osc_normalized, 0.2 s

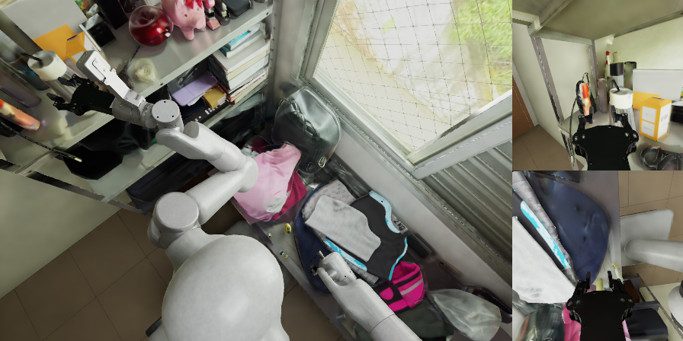R 269 -166 172, 0 0 -100, -99 12 0, 36. L 5 586 712, -58 81 12, 81 59 -7, 39. Camera 119 25 1201, 20 24 -95, 76 -65 0

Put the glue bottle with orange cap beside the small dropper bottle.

[0.000, 0.000, 0.000, 0.000, 0.000, 0.000, -0.03, -0.155, 0.087, -0.059, -0.052, -0.086, 0.061, -0.15]
